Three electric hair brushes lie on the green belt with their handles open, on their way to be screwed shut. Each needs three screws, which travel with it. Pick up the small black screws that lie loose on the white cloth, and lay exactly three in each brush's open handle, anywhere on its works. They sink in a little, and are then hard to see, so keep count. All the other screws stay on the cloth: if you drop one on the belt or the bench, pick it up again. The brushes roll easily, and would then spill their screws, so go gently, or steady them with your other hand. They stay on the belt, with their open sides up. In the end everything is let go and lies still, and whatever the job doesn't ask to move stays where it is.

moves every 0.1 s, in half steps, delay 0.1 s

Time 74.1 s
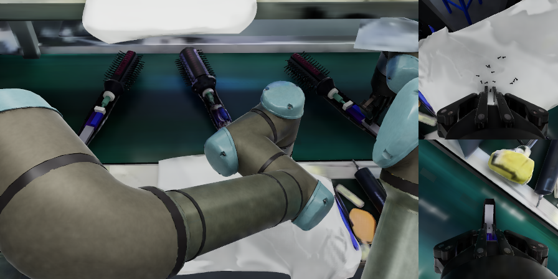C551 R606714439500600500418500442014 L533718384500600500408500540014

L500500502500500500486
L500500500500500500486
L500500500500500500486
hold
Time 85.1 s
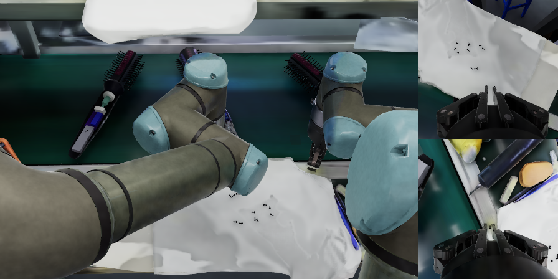C551 R565719405500600500462500408014 L500709393500600500408500460014

hold
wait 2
R500502500500500500486
R500500500500500500486
R500500500500500500486
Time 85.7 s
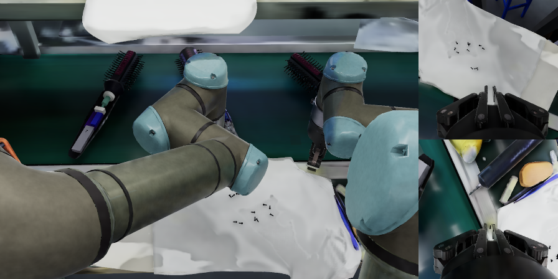C551 R565719405500600500462500408003 L500709393500600500408500460014

hold
hold
hold
R504482502 L504500500
R506466506500502500497 L506498498
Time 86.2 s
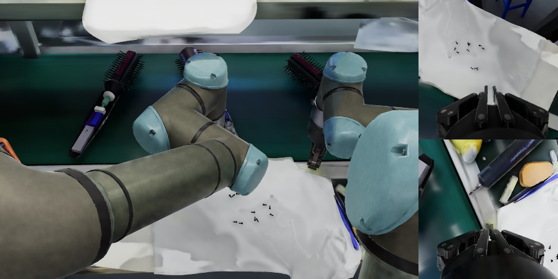C551 R565719405500600500462500408003 L500709393500600500408500460014

R531454522502512500497 L525498489500494500500
R552456537502520500497 L541498480500490500500
R585466558500530500497 L568498467500482500500
R600474571500536500497 L580500458500480500500
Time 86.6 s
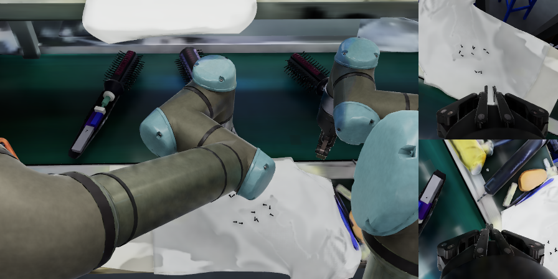C551 R571711410500600501454501411003 L505709390500600500410500456014

R616488580500542500497 L594500451500476500500
R616494580500544500497 L592504451500476500500
R616502578498542500497 L592508453500476500500
R612504577498540500497 L588512456500478500500
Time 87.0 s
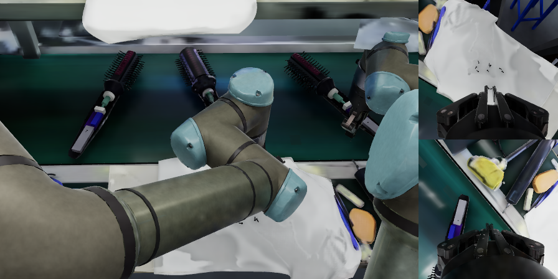C551 R593709426500600500431500428003 L523709381500600500418500442014

R591506562500532500497 L574516464500482500500
R572506548500526500497 L559516471500486500500
R541506526500516500497 L533516484500492500500
R525504515500510500497 L520512491
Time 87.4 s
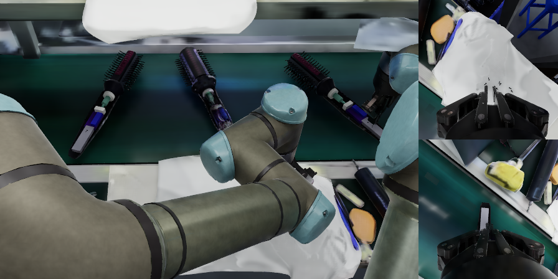C551 R606709435500600500420500440003 L533711375500600500424500435014

R506504502 L506506498
R504502502 L504504498
hold
hold
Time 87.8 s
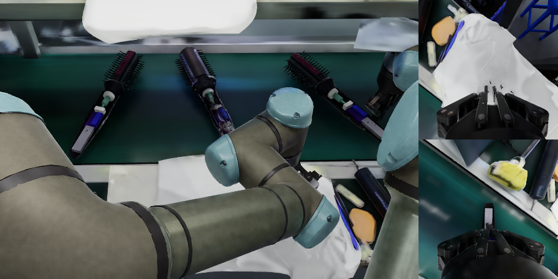C551 R608709436500600501418500442003 L535712375500600500425500434014

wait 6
R500504500 L506504494
R500510500 L511510485
R500518500 L513520479500498502500
R500524498 L511528481
R500522498 L505528488
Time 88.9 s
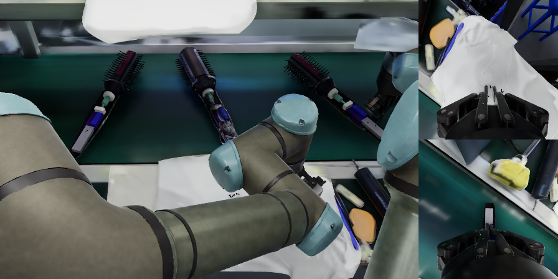C551 R608711436500600501418501443003 L537715372500600500425500434014

R500518498 L502524494
R500510498498500500514 L498514498500500500485
R500506498498500500511 L498506498500500500485
R500502498500500500511 L498502498500500500486
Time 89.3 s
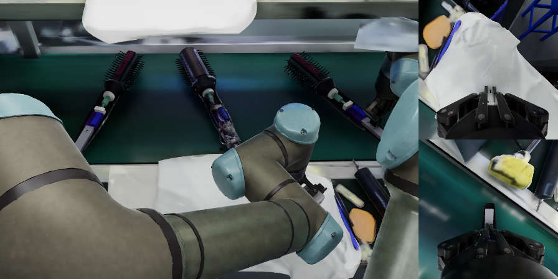C551 R608714436500600500418500443008 L537718371500600500425500434009

L498502498
L498502498
R500496502 L498502498
L498502498
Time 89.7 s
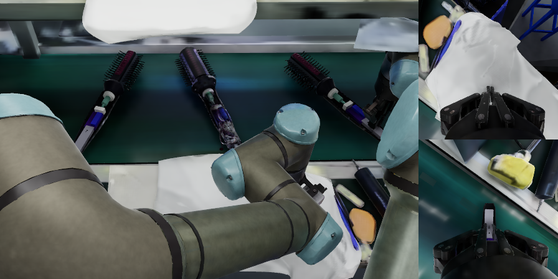C551 R608715436500600500418500443014 L537718371500600501425500434004

L498502498
L498502498
L498502498
L498502498
L498502498
R496492498 L492486500
R494482494 L488470503498502500497
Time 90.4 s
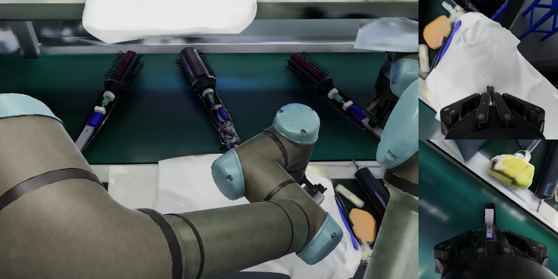C551 R608714436500600500418500443014 L537718371500600500425500434004

R475476481498494500500 L463460516500510500497
R456480468498490500500 L441460531500516500497
R430484451498482500500 L402468549500524500497
R417488440500480500500 L381474560500530500497
